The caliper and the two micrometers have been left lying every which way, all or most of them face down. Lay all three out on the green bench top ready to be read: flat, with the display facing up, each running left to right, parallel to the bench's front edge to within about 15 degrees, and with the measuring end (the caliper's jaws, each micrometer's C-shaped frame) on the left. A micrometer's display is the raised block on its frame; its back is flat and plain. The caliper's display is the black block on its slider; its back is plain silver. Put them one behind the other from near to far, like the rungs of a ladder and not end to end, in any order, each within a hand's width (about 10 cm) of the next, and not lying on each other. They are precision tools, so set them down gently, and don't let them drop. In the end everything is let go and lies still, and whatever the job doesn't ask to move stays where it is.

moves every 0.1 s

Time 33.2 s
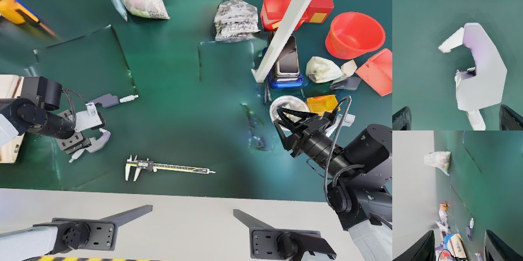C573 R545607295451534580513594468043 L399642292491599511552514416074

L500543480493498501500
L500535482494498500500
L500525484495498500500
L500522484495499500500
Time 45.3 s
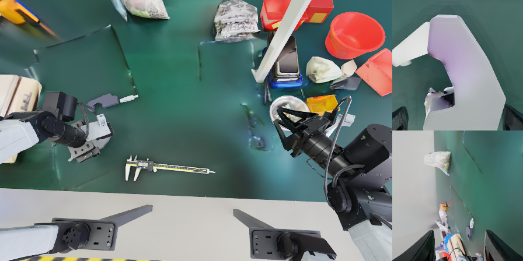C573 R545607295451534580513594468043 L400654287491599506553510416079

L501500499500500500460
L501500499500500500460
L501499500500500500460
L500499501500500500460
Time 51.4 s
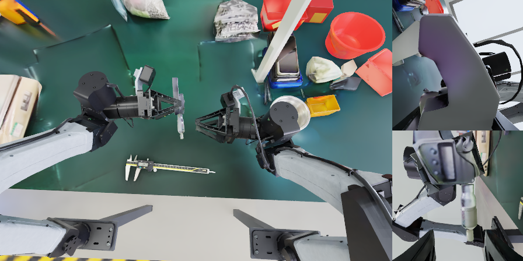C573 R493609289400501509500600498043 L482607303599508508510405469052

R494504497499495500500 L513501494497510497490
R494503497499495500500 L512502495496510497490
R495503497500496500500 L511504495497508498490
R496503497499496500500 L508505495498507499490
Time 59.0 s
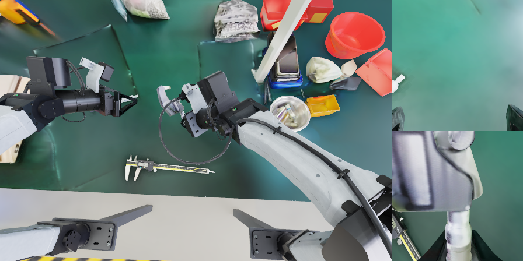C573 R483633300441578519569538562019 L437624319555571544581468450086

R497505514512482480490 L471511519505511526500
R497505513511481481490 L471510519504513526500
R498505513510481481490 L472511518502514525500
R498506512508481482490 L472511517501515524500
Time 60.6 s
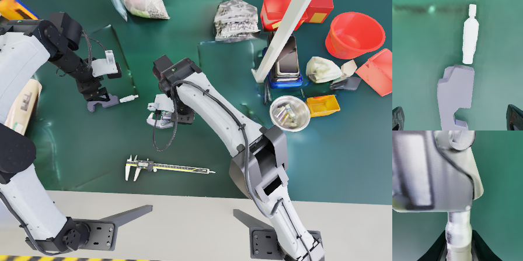C573 R482648309496600502513498599019 L412635333507599508539504408086

R501510500498496496490 L488506504497507505500
R501510499498497497490 L490507503497506504500
R502511497498498496490 L490508502496505503500
R502512497497498496490 L490508502496505503500
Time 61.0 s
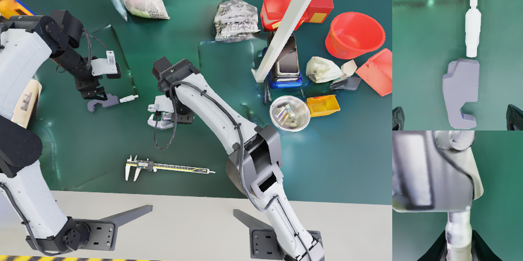C573 R482650310497600502509498600019 L410636334504600505533504406086

R502511497497498496490 L490508502496504503500
R501508496498499497490 L492507501497503502500
R501505496498499497490 L494506501
R502503495498500497490 L495506500
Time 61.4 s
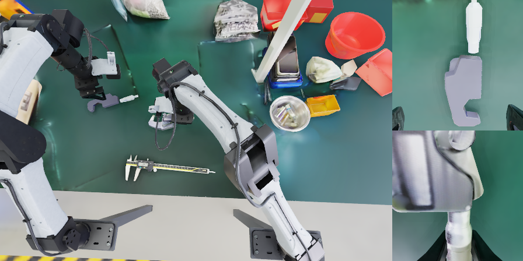C573 R482652310499600501508499600019 L409636334502600504529503404086

R501503496 L495506500
R502504495 L495507499
R502504495 L496506499
R501504496 L497503499
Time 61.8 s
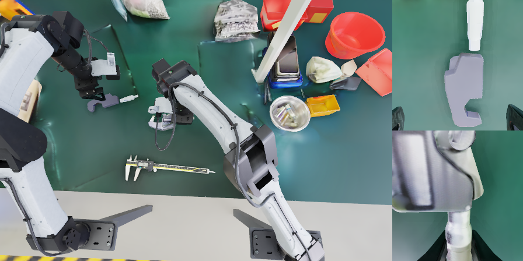C573 R482652310500600501508499600019 L408637334502600503529502404086

R501503497
R500502499
hold
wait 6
R500502500
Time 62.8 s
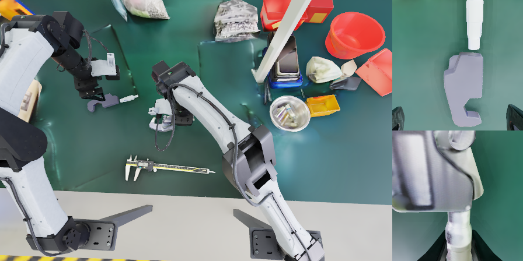C573 R482653309501600500508500600019 L408638334502600502529502404086

R500504500
R501508499
R501508499
R502509497
R502510497
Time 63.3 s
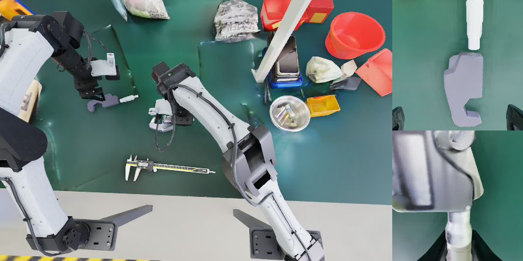C573 R482655309501600500508500600019 L408638334502600502529502404086

R503511497
R502510498
R502511498
R500500500500500500490
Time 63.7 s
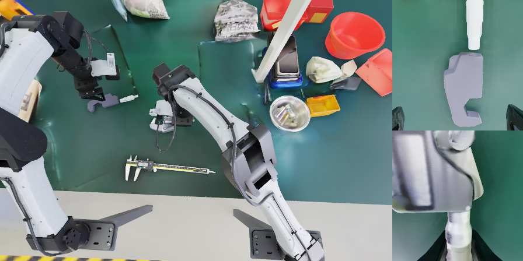C573 R482656309501600500508500600019 L408638334502600502529502404086

hold
hold
hold
R499500501501500500516
R499500501500500500516
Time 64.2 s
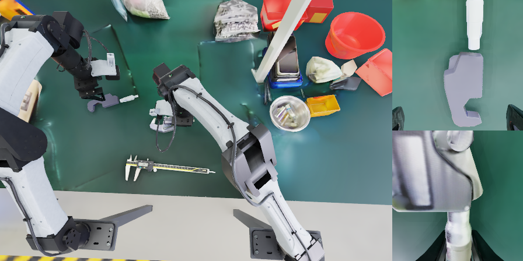C573 R482656310500600500508500600027 L408638334502600502529502404086

R500500500500500500513
R500503500
R503506497
R503506496
R503496496500500500500
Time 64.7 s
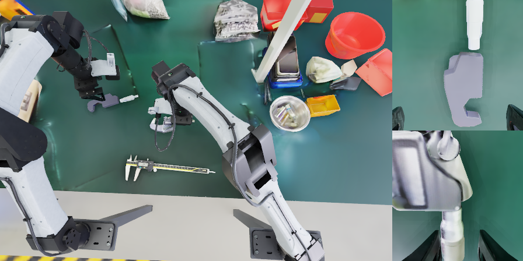C573 R481654310499600502508498600033 L408638334502600502529502404086

R503486497501500501500
R501472499504500503500
R498458503507500506500
R498452503508500506500
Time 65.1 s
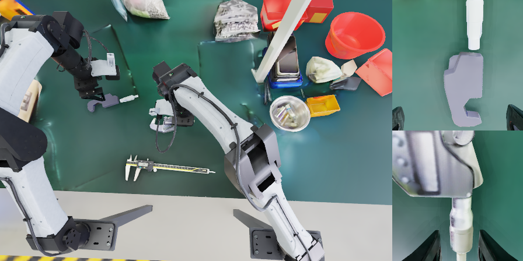C573 R482651309499600502508498600033 L408638334502600502529502404086

R497452504509500507500
R499466503506500505500
R499479502504500503500
R500488501503500502500
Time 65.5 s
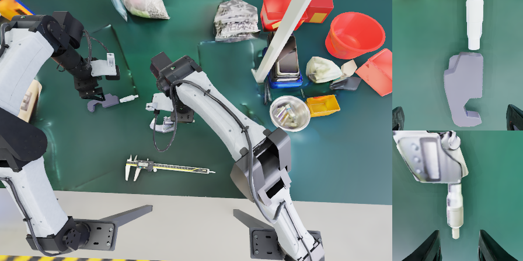C573 R482644310496600506508494599033 L408638334502600502529502404086

R500489501
R500489501
R499486502503500502500
R499487502502500502500
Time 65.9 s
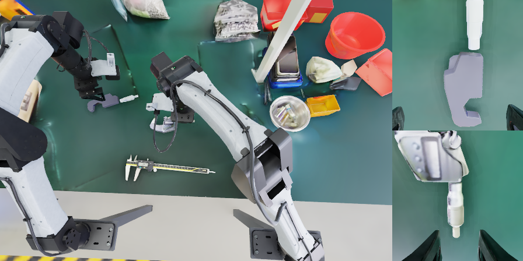C573 R482643309495600507508493599033 L408638334502600502529502404086

R499491502
R500495501
R500497501
R500497501
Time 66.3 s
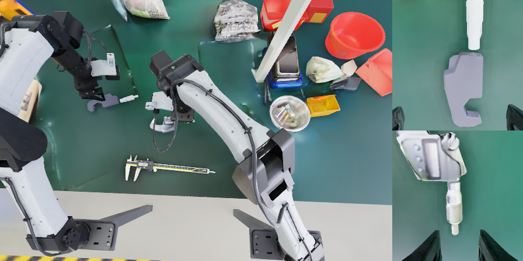C573 R482642310495600508508493599033 L408638334502600502529502404086

R500498501
R500498501
R500498501
R500498501
R499498501
hold
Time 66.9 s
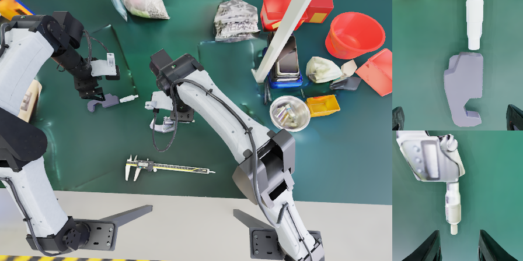C573 R482641310494599508508492599033 L408638334502600502529502404086

hold
hold
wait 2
L499513496500498500500
L498525492499496500500
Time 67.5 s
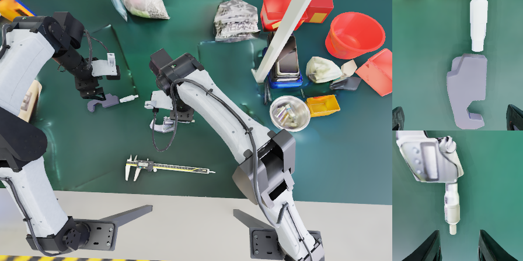C573 R481641310494599509508492599033 L408638335502600503529503404086

L498533487497497500500
L499526489498497500500
L500517493
L500514494
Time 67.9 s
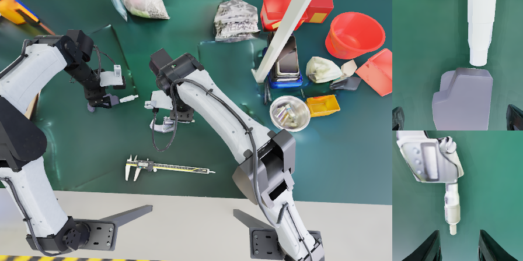C573 R481641310494599509508492599033 L408651333502600501531500405086

L500512494
L500510494
L500508494
L500506493
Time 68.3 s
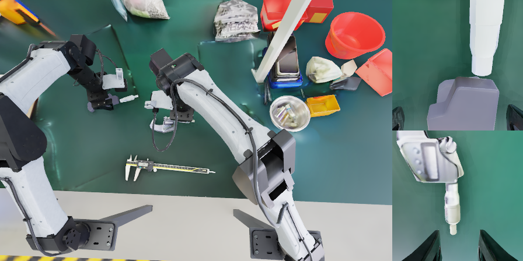C573 R481641310494599509508492599033 L408655333502600501531501405086

L500504494499499500490
L500503493499499500490
L500502494499499500495
L500502494
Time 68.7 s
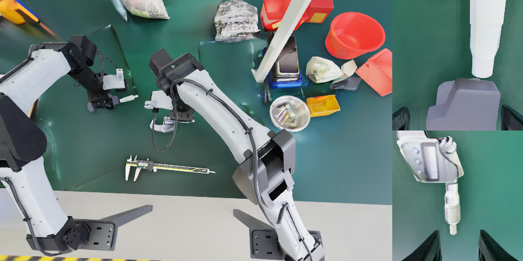C573 R481641310494599509508492599033 L408655333502600501531501405076

L500501494
L500501494
L500500496500499500460
L500497498501499500460
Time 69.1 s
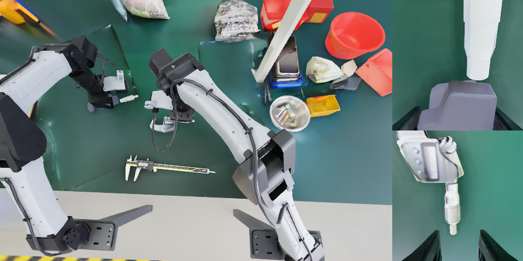C573 R481641310494599509508492599033 L407656332501600500532500405056

L500497498500500500460
L500496500501500500460
L500496500501500500460
L500496500501500500460
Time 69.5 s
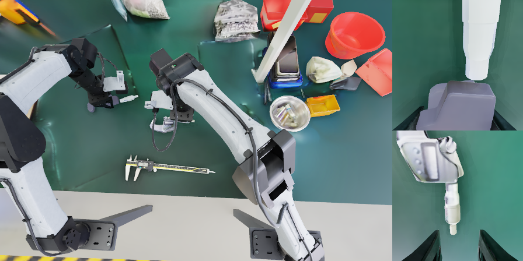C573 R481641310494599509508492599033 L408656331502600500532500405049

L500485500
L500474501
L500463503
L500454511505500500490
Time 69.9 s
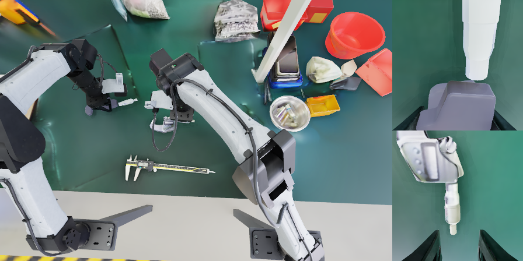C573 R481641310494599509508492599033 L407654327502600493532493406049

L500458519509500500490
L500467519510500500490
L500477515508500500490
L500480512506500500490
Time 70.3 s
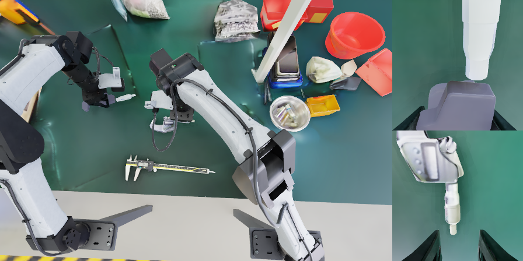C573 R481641310494599509508492599033 L407649329502600495532495405049

L500480512506500500490
L500481513507500500490
L500485511506500500490
L500489506504500500490
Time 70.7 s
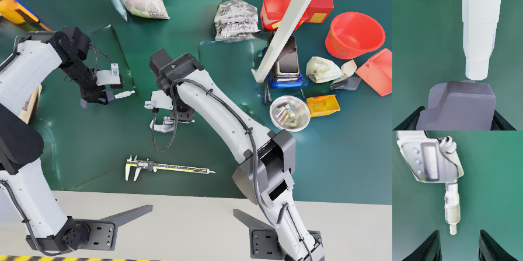C573 R481641310494599509508492599033 L408646331502600499532498405049

L500492504
L500496502
L500498502
hold
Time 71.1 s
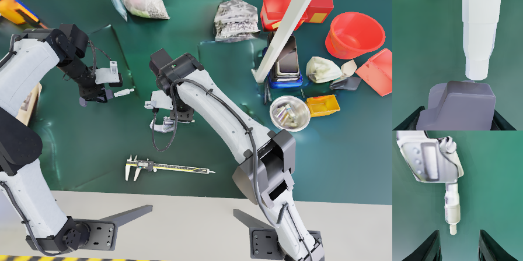C573 R481641310494599509508492599033 L408645331502600501532500405049

hold
hold
hold
R501499499501503503510 L506498498503502498490
R501498498501507506510 L513495496506504495490
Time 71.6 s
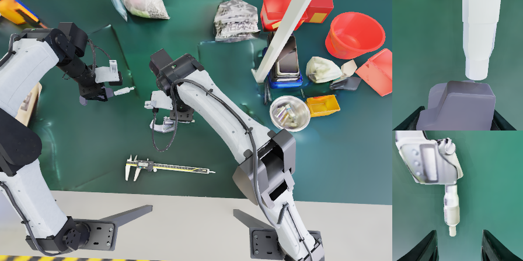C573 R481642310493599509509492599040 L408643333502600505532504405049

R503495493500513510505 L523492488509507491490
R503487491500517514500 L532493481510509488490
R505482491499520516500 L537496478510512486490
R507482491498522517500 L542498476510514486490
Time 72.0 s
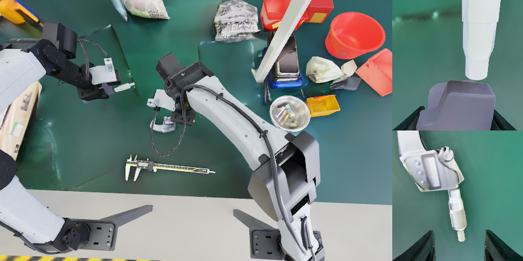C573 R481640309481597513524492597043 L413637332512596524529520406049

R506486490497522518500 L544500475509516485490
R506489488496521518500 L544500475509517486490
R506490487494521518500 L543500476510518486490
R506489487494520518500 L543500476510518486490
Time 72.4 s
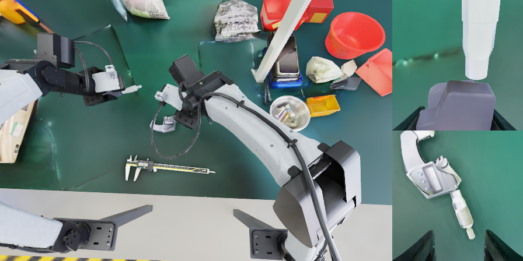C573 R482638307468593517542498591043 L422633329525589537522532408049

R505488488493520519500 L544500475510519487490
R505488488493520520500 L544501475510519487490
R505488487492519520500 L543501476510520487490
R506489486491518520500 L542501475510520488490
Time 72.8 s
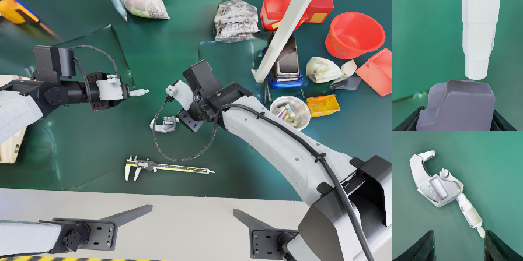C573 R482635305454586522557511581043 L432628326541577548513547413049

R506490486490517521500 L541502475510521489490
R506490486489517521500 L542502474510521489490
R506490485488516521500 L541501474510522489490
R505490485488515522500 L541502473510522490490
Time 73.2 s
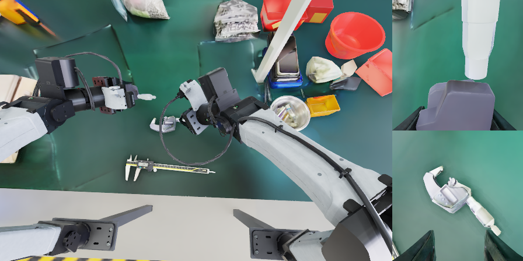C573 R483631303438574526566531568043 L443623323558562553505563422049

R505490484487514522500 L540502473511522490490
R506490484486513522500 L540502472511522491490
R506490483486511522500 L539503472510523491490
R506490483485510523500 L538503472510523492490
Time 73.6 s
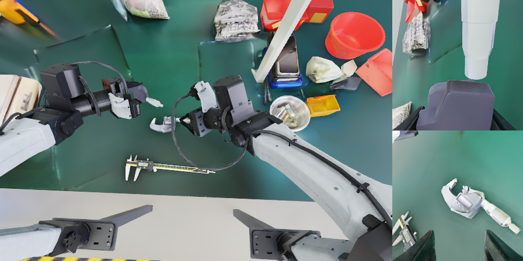C573 R484627301426561529564551557043 L452619320572546552498576436049

R506490483484509523500 L537503472510523492490
R507491482483508523500 L537506471510523493490
R507491481482506523500 L536508471509523493490
R507491481481505523500 L535512471509523494490
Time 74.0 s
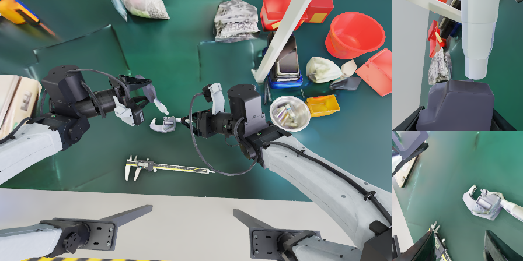C573 R485623298415544530553572545043 L462611317584528546495589454049

R507491480480503522500 L534517472508523495490
R507491479480501522500 L534523473506523496490
R508490479479499522500 L533524473506522497490
R508490478478497521500 L532522474507522497490
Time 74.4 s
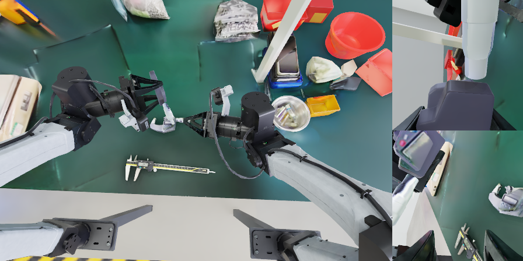C573 R487618295407526527534588534043 L471607313593515533494596471049

R508491478477495520500 L532519475508522497490
R508493477476493518500 L531517477508522497490
R506501481479494512500 L524517482505517499490
R506507482479493509500 L522512486506515499490
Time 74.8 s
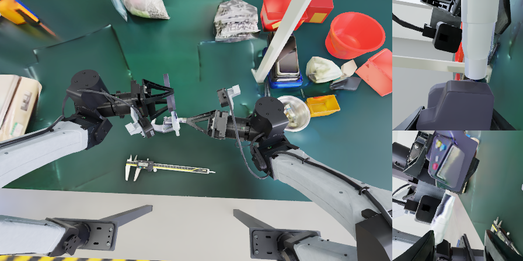C573 R488612291402511519515596523043 L478607308598509519494598483049

R506508484481493508500 L520509488507514498490
R507507485482493507500 L521510489507513498490
R506509487483494505500 L518515489503512499490
R506509488485495503500 L516516491502510500490
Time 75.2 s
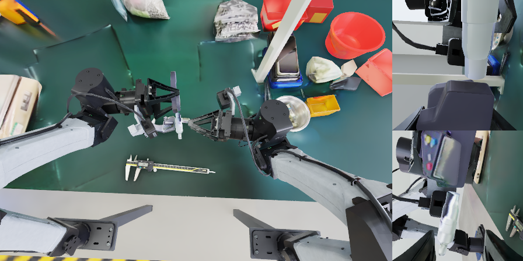C573 R489610289401504511506599513043 L482605306599504510497600492049

R506510489486495502500 L515516492502509500490
R506508490488495502500 L515514493503509500490
R505508490489495503500 L516515492503509500490
R505508490489495503500 L515515493503509500490
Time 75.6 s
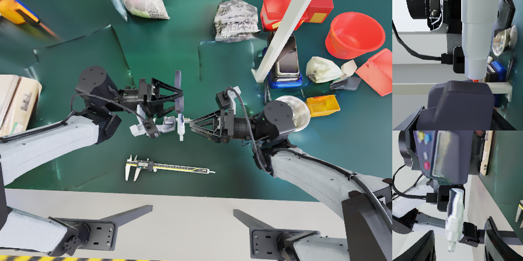C573 R490608287400500505501600507043 L484603305600502504498600498049

R505511492489497501500 L513517494501507501490
R505513494490499499500 L510519495499505501490
R504512495493500499500 L508519496498504501490
R504511496495500499500 L508520497498504502490
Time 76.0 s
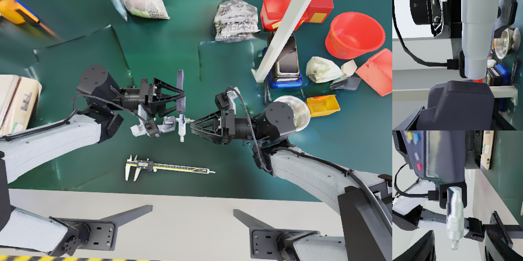C573 R490608286400500503500600502043 L485603304600501501499600502049

R504511496495501499500 L508521497497503502490
R504511497496501499500 L507520497497503502490
R503509498497501499500 L506518497497502502490
R501505500 L503510498
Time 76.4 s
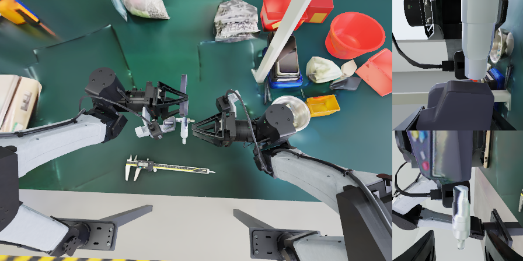C573 R491610285400501503501600499043 L487607304600502499498600499049

R500503500 L501504499
L500502499
L500502499
L500502500
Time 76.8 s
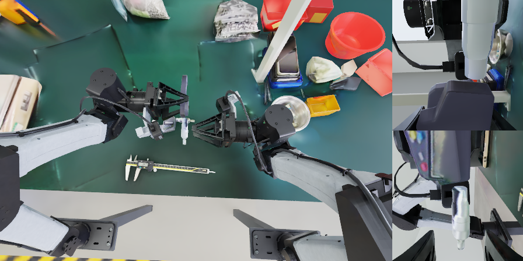C573 R491611285400501503501600498043 L487607303600503498497600500049

hold
hold
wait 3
R493500499
R488501499502500500500
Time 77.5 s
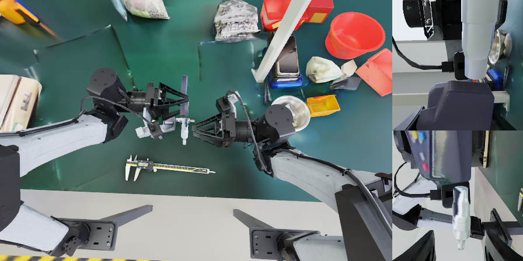C573 R491611285400501503501600498043 L487608303600503498497600499049

R485501500
R484500500503500500500
R486497502504501501500
R487495503505501501500
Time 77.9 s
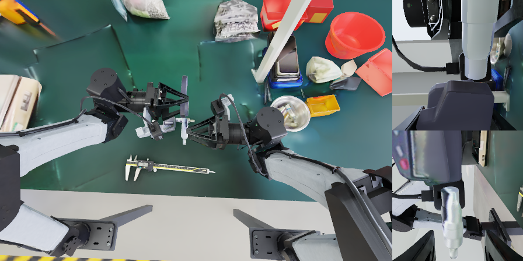C573 R487613284400502502502600497043 L487608303600503498497600499049

R488494504505501501500
R488493504504501501500
R487492505504501501500
R489491506504501501496
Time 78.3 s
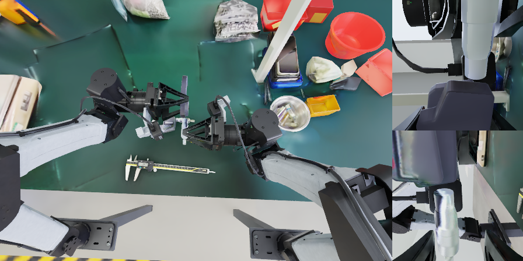C573 R485614283400502503502600498042 L487608303600503498497600499049

R492491506504500501500
R494491506504500501500
R495492505503500501500
R495492505503500501500
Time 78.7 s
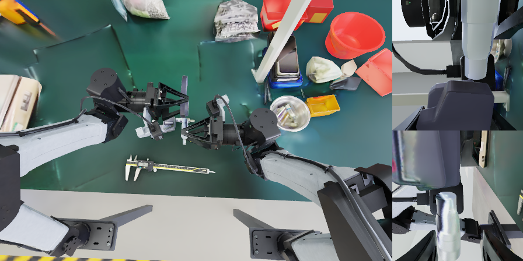C573 R484613284400502503502600499039 L487608303600503498497600499049

R495492505503500501500
R496494503502500501492
R497497502501500500492
R499498501
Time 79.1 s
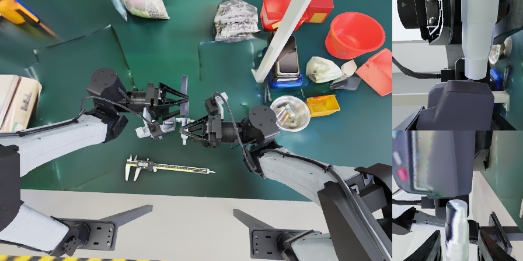C573 R483612285400501503501600501032 L487608303600503498497600499049

hold
R500498500
hold
R500498500501500501468
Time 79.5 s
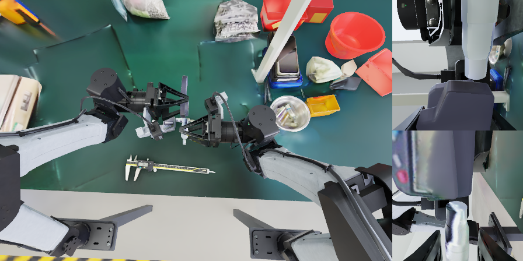C573 R483612285400501503501600501025 L487608303600503498497600499049

R500498500501500501468
R500499500500500500482
R500499500500500500482
R500499500501500500482
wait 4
L500500500500500500524
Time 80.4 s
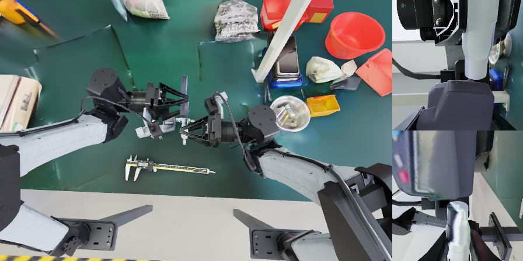C573 R483612285400501503501600501018 L487608303600503498497600499050

L500500499500500500524
L500500500500500500520
R500497500
R500497499
R500498499
